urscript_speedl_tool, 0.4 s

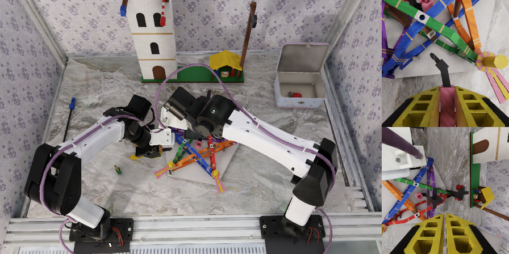R -7 725 428, -14 83 54, 11 -53 84, 0. L -127 877 399, 43 90 0, 3 -1 -100, 15. Camera 953, -2 87 49, 100 2 0

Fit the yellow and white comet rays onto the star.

speedl(in_tool([-0.044, 0.036, 0.081, 0.46, 0.01, 0.53]), a=5) # right
rq_move(255) # right
speedl(in_tool([-0.004, -0.003, 0.067, 0.01, 0.01, -0.01]), a=5) # left
rq_move(255) # left
